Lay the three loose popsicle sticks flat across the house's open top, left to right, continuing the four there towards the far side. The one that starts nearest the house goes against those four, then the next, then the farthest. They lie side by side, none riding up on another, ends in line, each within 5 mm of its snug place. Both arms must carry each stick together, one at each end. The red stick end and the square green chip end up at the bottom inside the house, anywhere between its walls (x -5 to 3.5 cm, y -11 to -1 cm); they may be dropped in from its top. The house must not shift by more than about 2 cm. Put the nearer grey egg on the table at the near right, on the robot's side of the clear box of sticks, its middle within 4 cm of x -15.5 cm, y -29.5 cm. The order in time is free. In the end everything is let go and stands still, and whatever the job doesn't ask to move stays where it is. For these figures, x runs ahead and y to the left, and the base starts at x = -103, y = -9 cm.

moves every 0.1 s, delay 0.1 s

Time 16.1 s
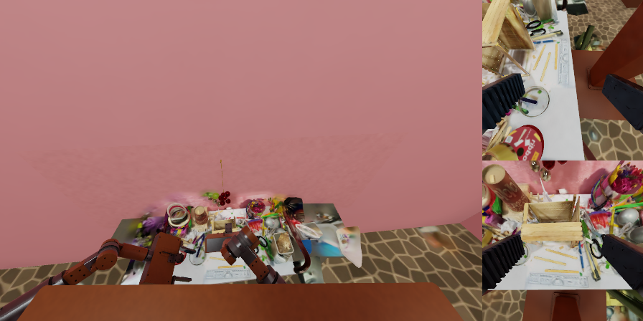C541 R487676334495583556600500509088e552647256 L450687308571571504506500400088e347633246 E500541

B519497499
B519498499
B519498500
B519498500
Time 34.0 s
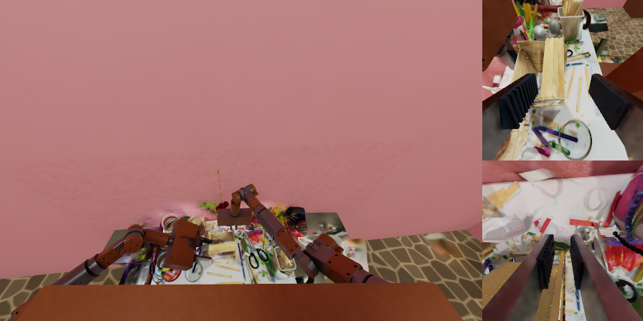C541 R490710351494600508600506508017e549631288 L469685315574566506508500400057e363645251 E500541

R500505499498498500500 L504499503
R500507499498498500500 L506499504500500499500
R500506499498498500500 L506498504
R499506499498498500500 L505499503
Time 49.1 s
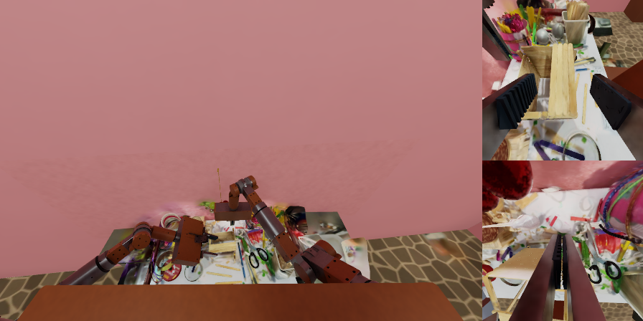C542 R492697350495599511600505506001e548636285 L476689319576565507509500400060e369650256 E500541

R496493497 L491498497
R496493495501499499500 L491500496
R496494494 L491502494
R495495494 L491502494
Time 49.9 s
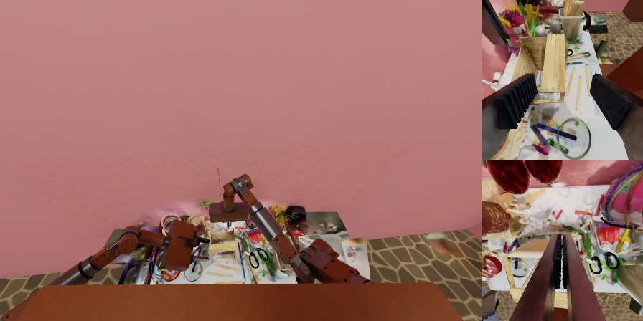C542 R489692345497599511600503508001e547636285 L468688315576565507509500400060e361647251 E500541

R495498492 L490503494
R495499492499500499500 L490502494
R495499492 L491503494500500501528
R495499492 L491503494500500502528
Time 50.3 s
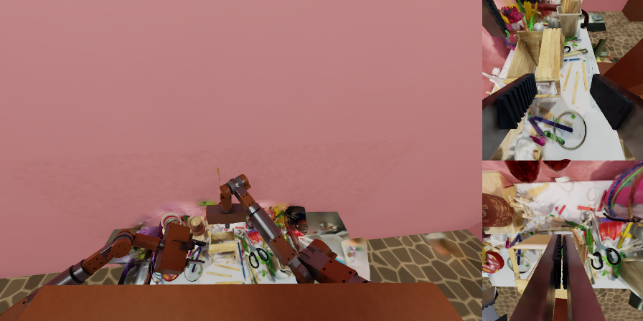C542 R487690342497599510600502508001e545635284 L464689313576565507509500400065e358646248 E500541

R495500491499500500500 L491503493500501502519
R495500491e501499503 L492503493500501502506
R497500495e503499506 L495503496
R499501496499500499500 L496502496
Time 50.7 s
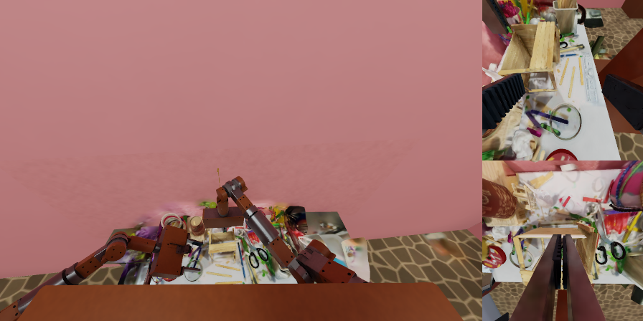C542 R484690338497600509600502509001e545635283 L461690310575566506508500400088e355644246 E500541

R498500495 L495502495500501501500
R497500495 L495503496
R497501495 L495503497500500501500
R497501495499500500500 L495502496500500502500
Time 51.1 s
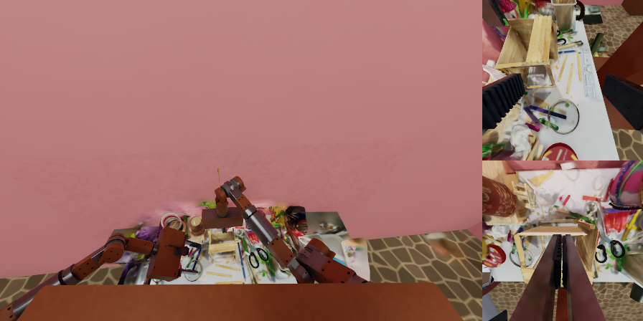C542 R484690337498600509600501509001e545635284 L459690308574568505507500400088e354643245 E500541

R497501495 L496502496
R498500496e502499505 L497502497
R498500496e503499506 L496502497500501501500
R500501497 L496502497
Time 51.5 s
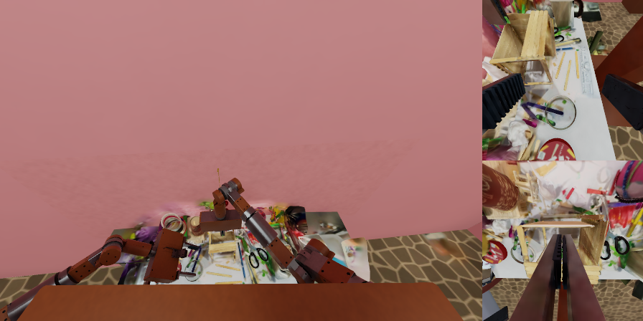C542 R483690334498600507600501509001e544635284 L457691306572569505507499400088e352642244 E500541

R499500498499500499500 L497501498
R498501497 L497501498
R498501497 L497502497501501501500
R499501497 L498502498
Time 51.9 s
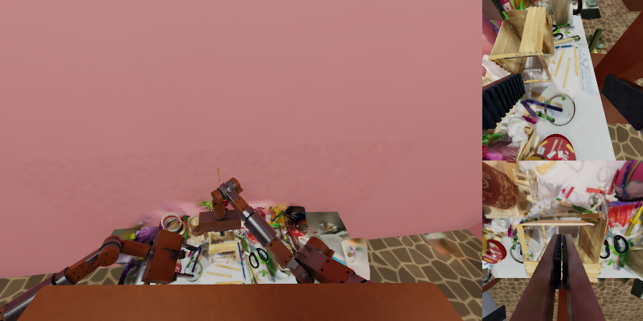C542 R482690333499600507600500509001e544635284 L456691305572569504506500400088e351641243 E500541

R499500497 L498501498
R498500497e502499505 L497501497500500501500
R498501497e503499506 L497502497
R499501498 L498502498
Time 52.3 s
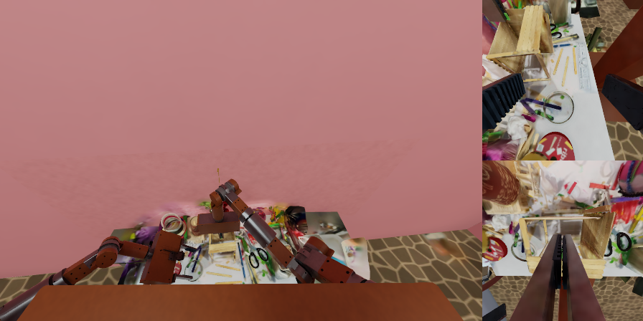C542 R481690331499600506600501509001e545635284 L455692304571570504505500400088e351641242 E500541

R499500498 L497502498500500501500
R499500498 L497502498
hold
hold
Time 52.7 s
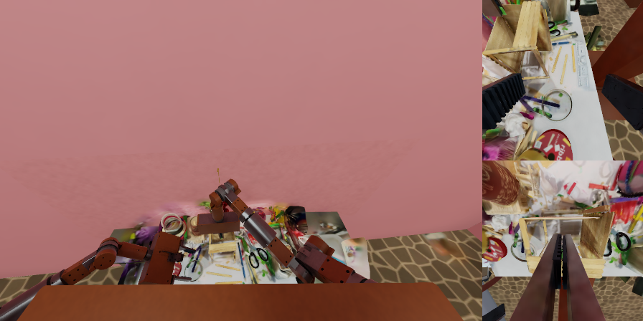C542 R481690331499600506600500509001e545635285 L454692303571571504505500400088e350640242 E500541

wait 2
R499505499
R499510499
R499511499
R499510499499501499500
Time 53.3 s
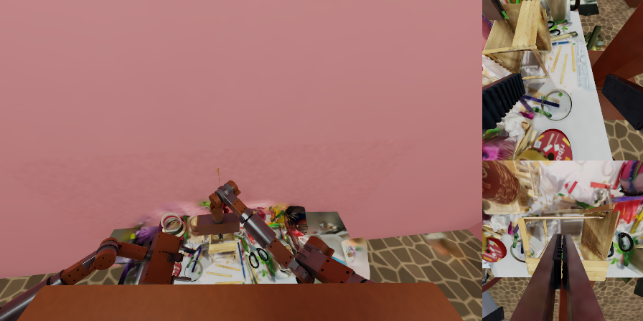C542 R481692331499600507600500509001e545635284 L454692303571571504505500400088e350640242 E500541

R500506499
R500506499
R500508500
R500506501e505501505
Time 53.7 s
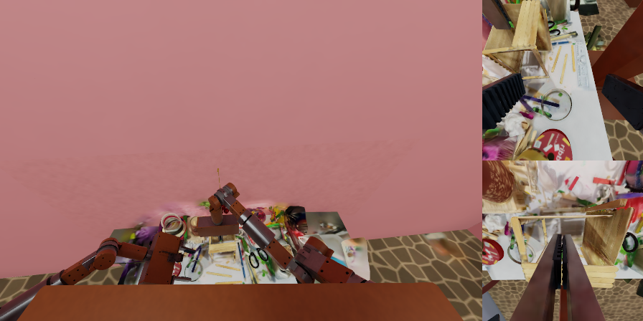C542 R480695331500600506600500508001e544635284 L454692303571571504505500400088e350640242 E500541

R500507500e505501505
R501507502
R500506501
R500505500
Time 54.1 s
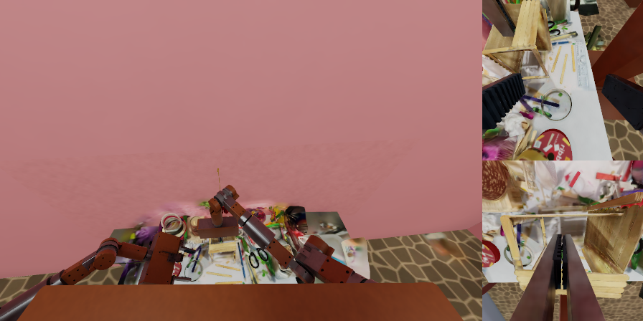C542 R480698330500600505600500508001e545635285 L454692303571571504505500400088e350640242 E500541

R501505500
R500505500
R500505500
R500505500
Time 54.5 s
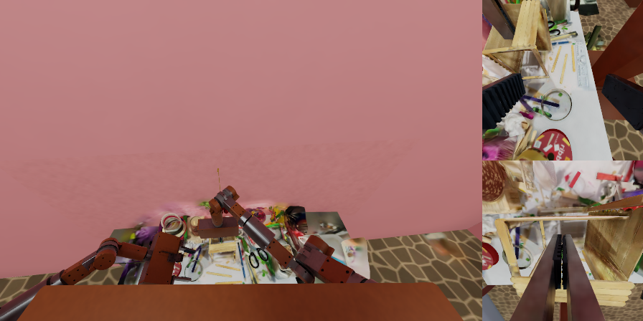C542 R480699331500600506600500508001e546635285 L454692303571571504505500400088e350640242 E500541

R501505500
R500505500e505501504
R500505500e505500505
R501505501
